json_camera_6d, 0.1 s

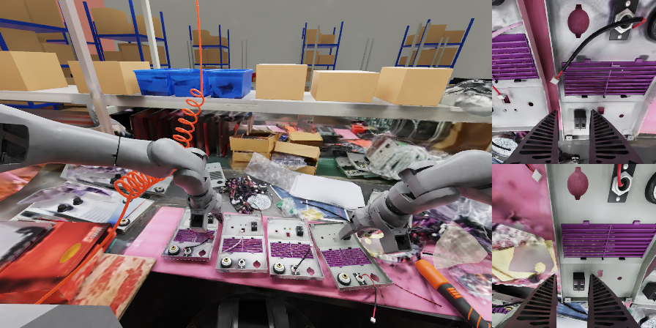R 357 241 674, -4 59 81, -100 4 -8, 57. L -126 210 744, 1 58 81, -100 -3 4, 56. Base. Camera 557, 0 -89 -46
{"right": {"position": [0.357, 0.241, 0.674], "rotation": [0.076, 0.810, -0.582, -0.996, 0.038, -0.078], "gripper": 0.057}, "left": {"position": [-0.126, 0.210, 0.744], "rotation": [-0.050, 0.811, -0.583, -0.999, -0.032, 0.041], "gripper": 0.056}, "base": [0.000, 0.000, 0.000]}

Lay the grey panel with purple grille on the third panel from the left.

{"right": {"position": [0.357, 0.241, 0.674], "rotation": [0.076, 0.810, -0.582, -0.996, 0.038, -0.078], "gripper": 0.056}, "left": {"position": [-0.126, 0.209, 0.743], "rotation": [-0.049, 0.810, -0.585, -0.999, -0.032, 0.040], "gripper": 0.057}, "base": [0.000, 0.000, -0.001]}
